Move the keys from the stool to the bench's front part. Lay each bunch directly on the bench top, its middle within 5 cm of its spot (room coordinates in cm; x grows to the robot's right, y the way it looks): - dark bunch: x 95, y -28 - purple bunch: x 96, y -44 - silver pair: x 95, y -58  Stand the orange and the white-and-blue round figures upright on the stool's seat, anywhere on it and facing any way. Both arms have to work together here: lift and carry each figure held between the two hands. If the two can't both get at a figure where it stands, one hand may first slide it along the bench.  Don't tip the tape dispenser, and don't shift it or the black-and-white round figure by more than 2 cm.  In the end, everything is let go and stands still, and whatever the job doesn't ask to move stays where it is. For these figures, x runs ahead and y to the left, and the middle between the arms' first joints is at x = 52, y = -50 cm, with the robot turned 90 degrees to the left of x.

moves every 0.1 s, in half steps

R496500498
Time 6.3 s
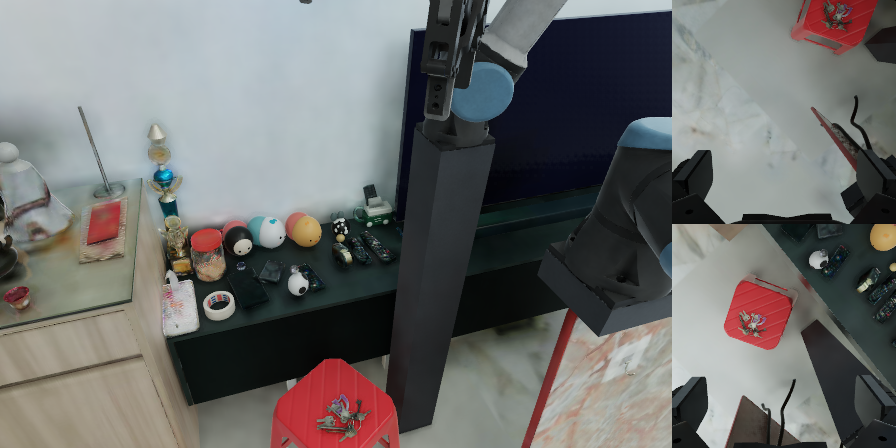C537 R492540474497600501537500593085 L530542355500600498540502591085

R486504498
R469508495
R449514493500498500500
R427524488
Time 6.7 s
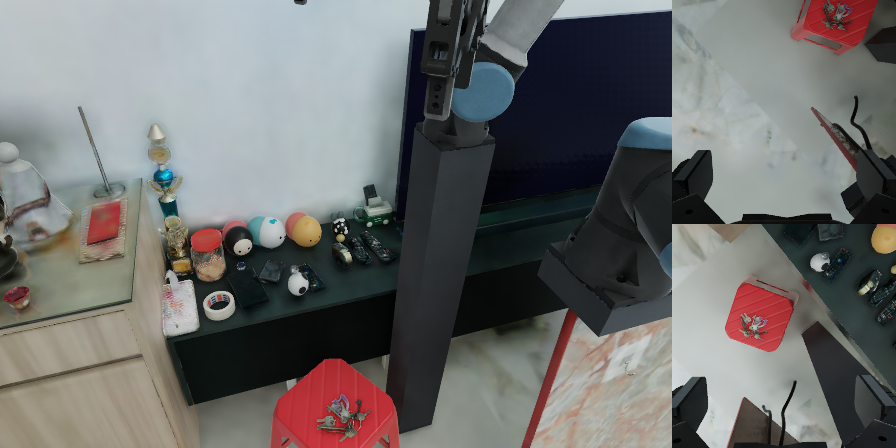C537 R488541474496600501537500593085 L530542355499600498540502591085

R403534482500496500500
R381546477500494500500
R362560471501494498500
R345578461499492497500
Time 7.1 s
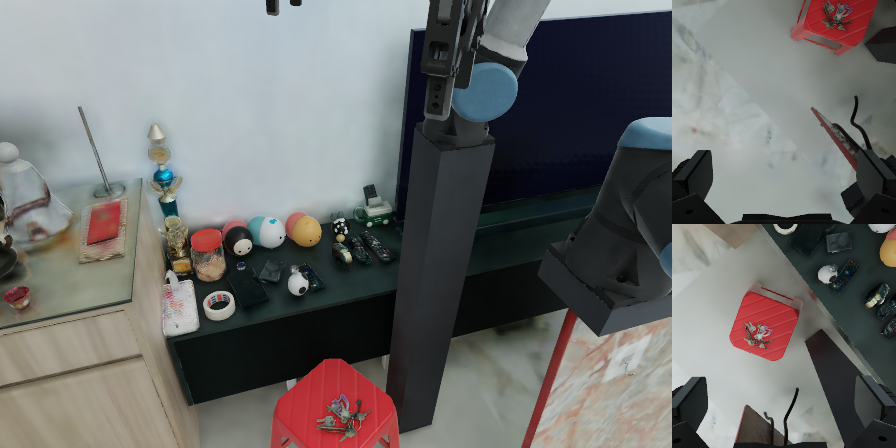C537 R475546471496600501535500594085 L530542355499600498540502591085

R332598451499492497500
R319622441499492497500
R313648428498492499500
R310676415500490500500
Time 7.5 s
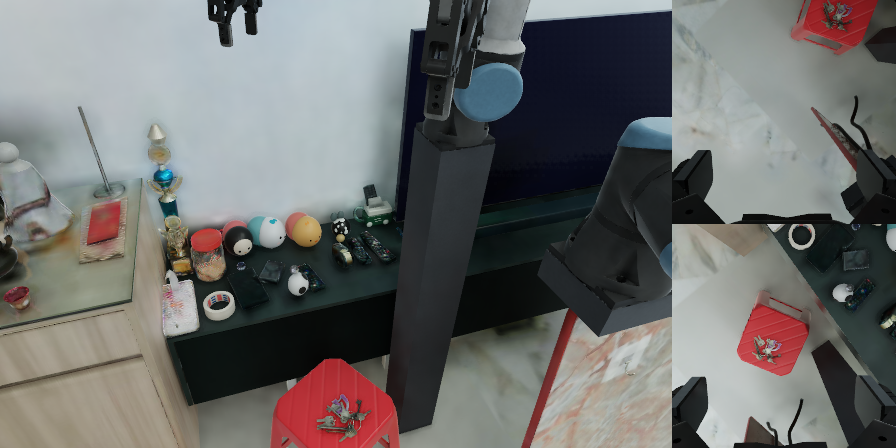C537 R453559465497600501532500595085 L530542355499600498540502591085

R356644431500492500500
R360666422501492498500
R364692413499492497500
R396658429499494497500
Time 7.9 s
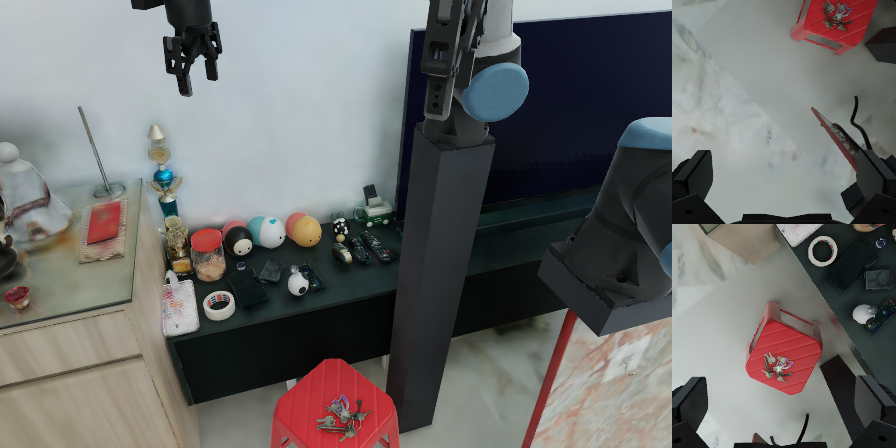C537 R435578455497600501529500596085 L530542355499600498540502591085

R393694414499492497500
R399728402501492498500
R422690418500494500500
R428728405500492500500
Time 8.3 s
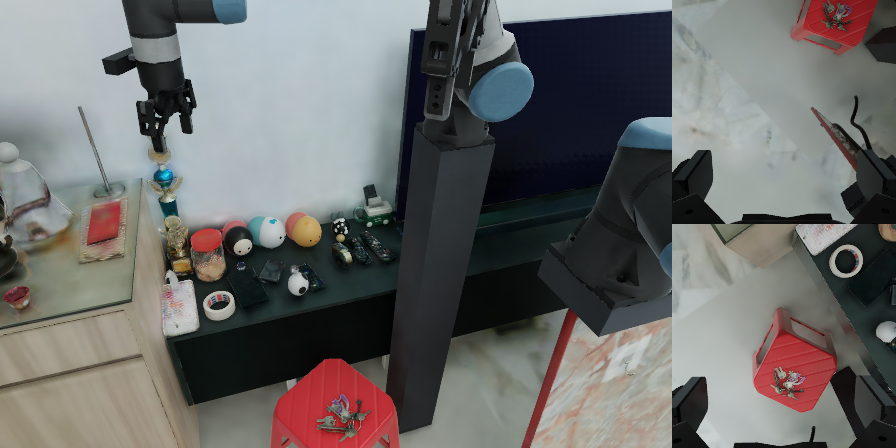C537 R423602445498600500526500597085 L530542355499600498540502591085

R441764396501492498500
R457718414501492498500
R470756404499492497500
R485692430499494497500
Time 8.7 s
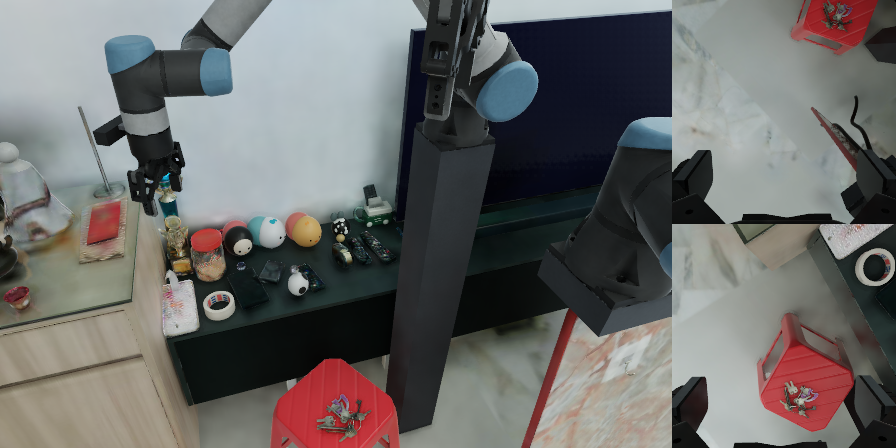C537 R416630434498600500522500597085 L530542355499600498540502591085

R498736419499492497500
R520780408501492498500
R522734424501494498500
R544772419501492498500
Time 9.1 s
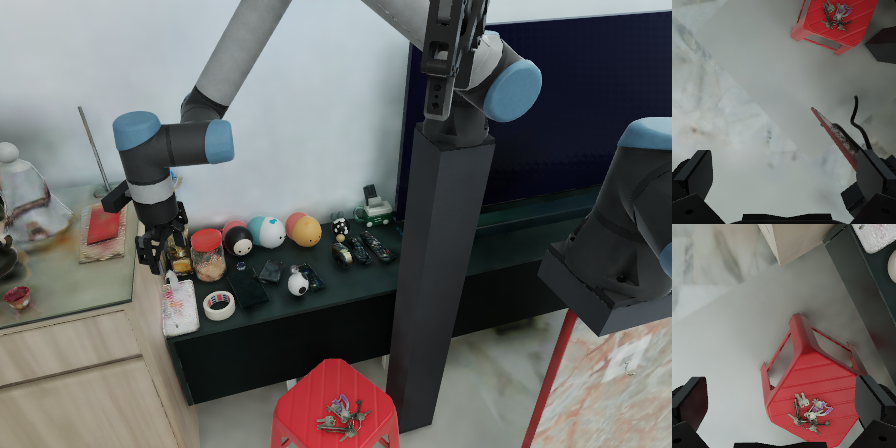C537 R416658424498600500519500598085 L530542355499600498540502591085

R540704443
R564742438501494498500
R592778438501492498500
R582730451501494498500
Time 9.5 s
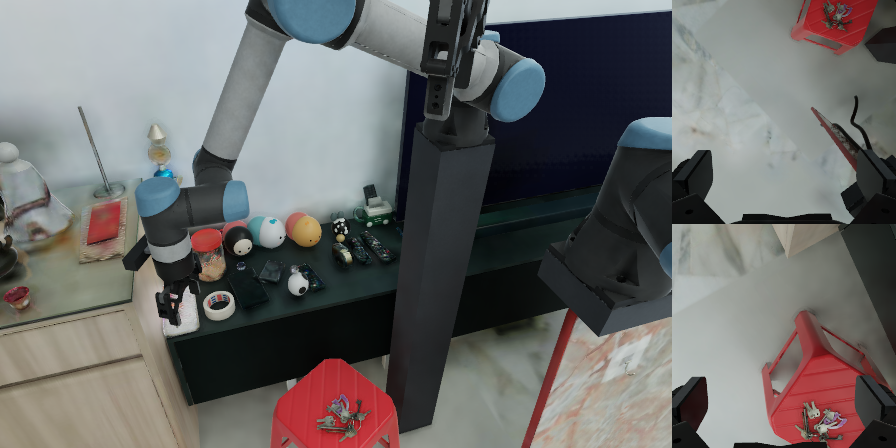C537 R422687416499600500517500599085 L530542355499600498540502591085

R610758452501492498500
R589690466
R616720469500494500500
R644744475501492498500
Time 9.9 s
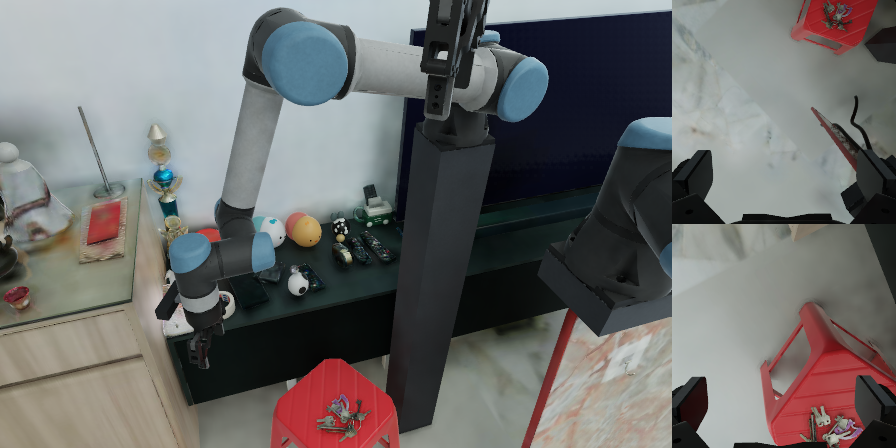C537 R434713411499600500514500599085 L530542355499600498540502591085

R623700483
R648718490501494498500
R668724499501494498500
R639678501
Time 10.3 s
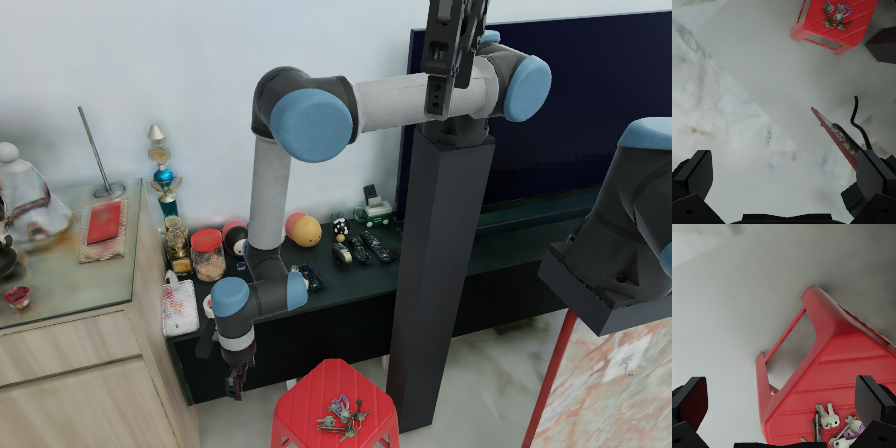C537 R450740409499600500511500599085 L530542355499600498540502591085

R659684510501494498500
R670682519499494497500
R686686528499494497500
R650644526
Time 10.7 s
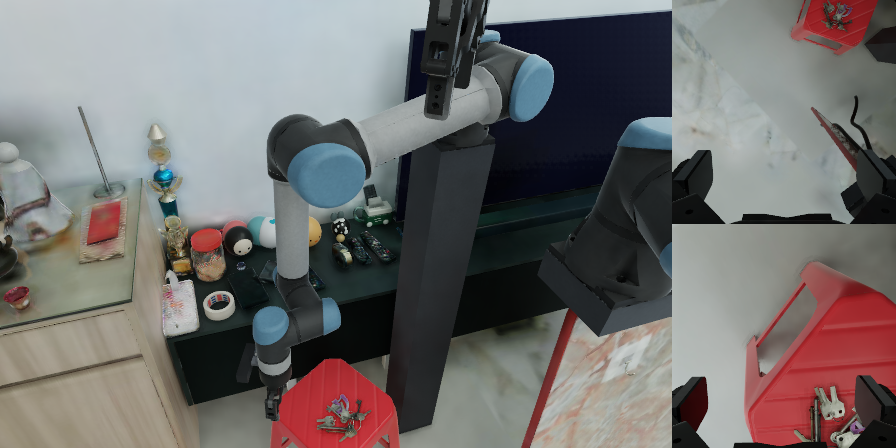C537 R469761411499600500509500600085 L530542355499600498540502591085

R650636530501496498500
R646624535501496498500
R643616538
R634604538500496500500
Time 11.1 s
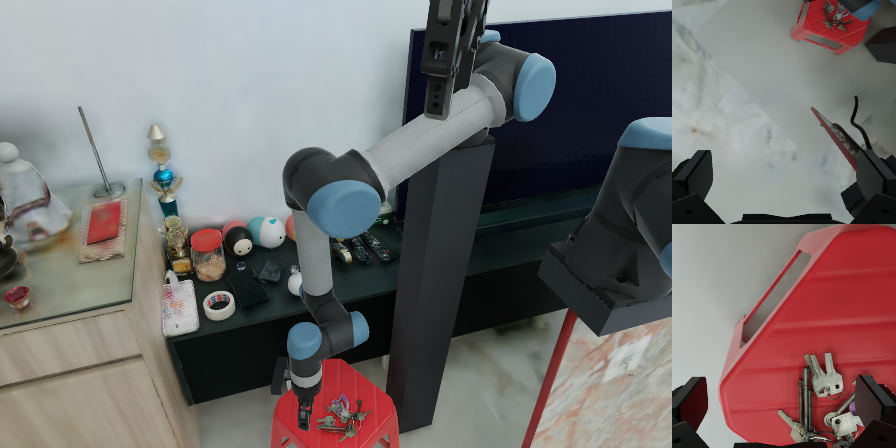C537 R486776415500600500507500600085 L530542355499600498540502591085

R614584534
R587562527
R559540519
R538524512
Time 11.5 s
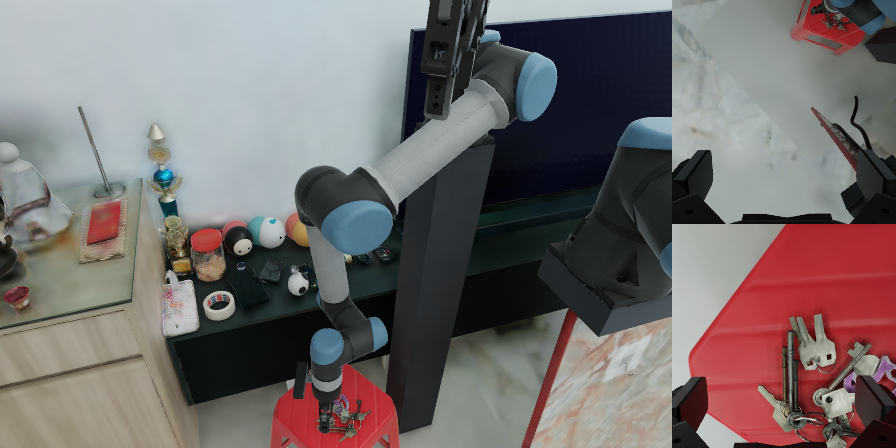C537 R496784418499600500506501600085 L530542355499600498540502591085

R523512508
R515508506
R511504505
R507504503
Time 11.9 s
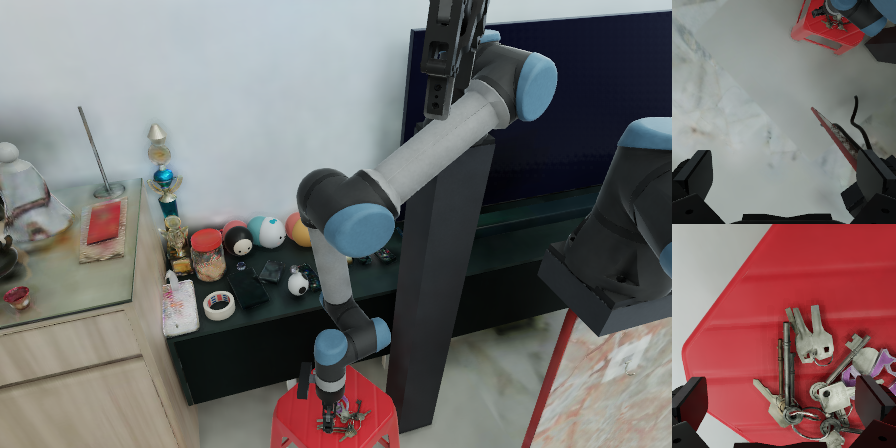C537 R498786418499600500506500600085 L530542355499600498540502591085

R506502502
hold
hold
hold
hold
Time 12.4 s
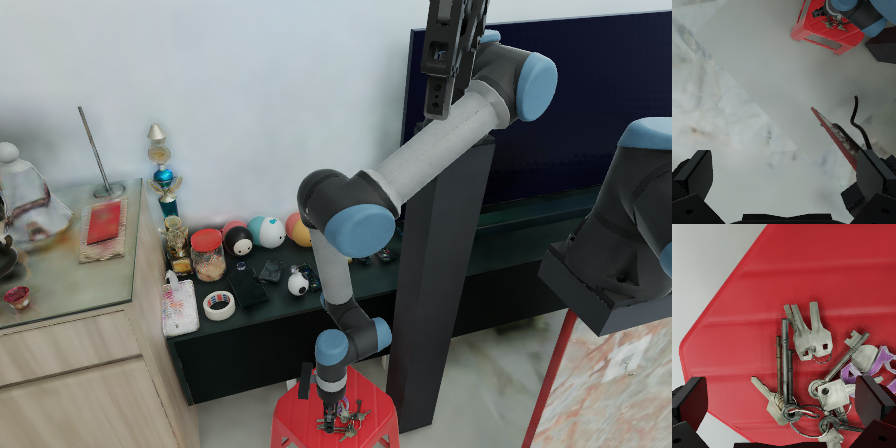C537 R499786418500600500506500600085 L530542355499600498540502591085

R502508501501498498460
R504516500501498498460
R504526500500498500460
R504534500
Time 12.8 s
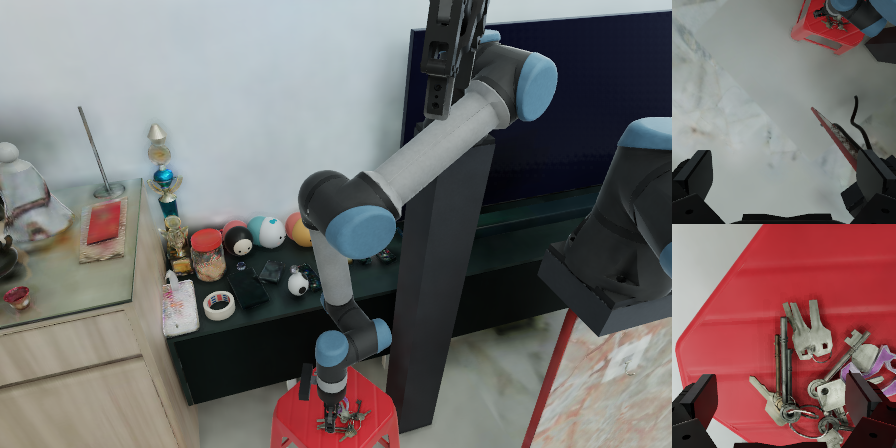C537 R499787419500600500506500600067 L530542355499600498540502591085

R504530500500500500460
R504530500500500500467
R504530500500500500481
R504530500500500500482
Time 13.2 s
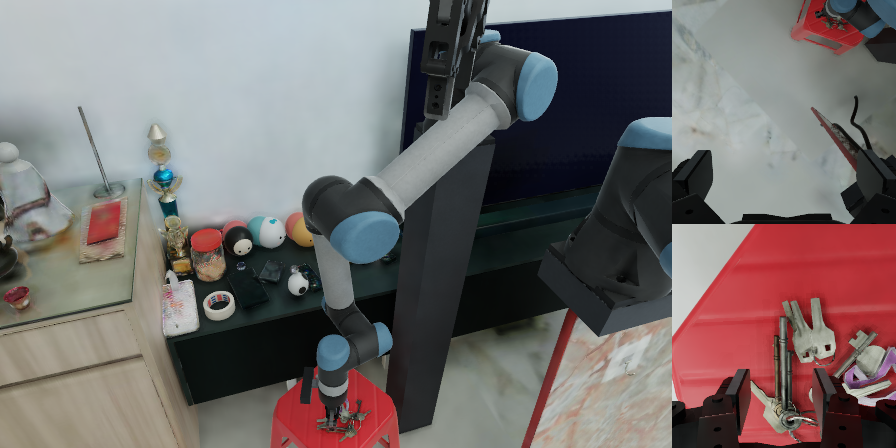C537 R500791419500600500505500600033 L530542355500600498540502591085

R503526499500500500490
R503524499
R503522499
R503522499
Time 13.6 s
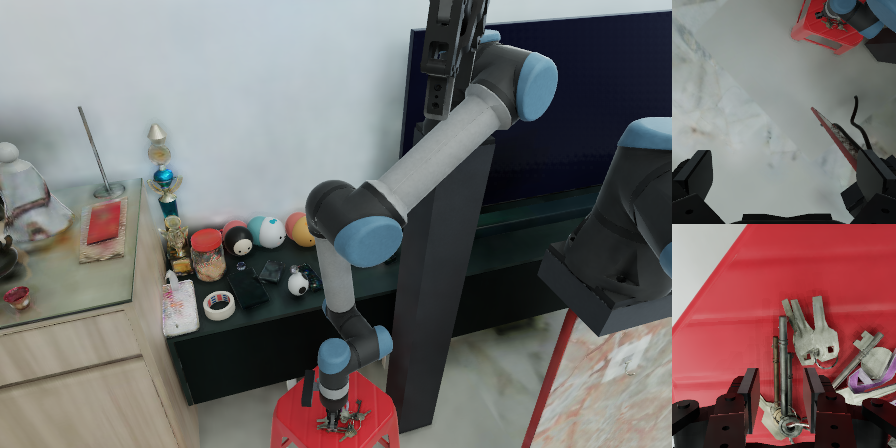C537 R501794419500600500505500600027 L530542355500600498540502591085

R501520498
R501520498
R501514498
R501514498
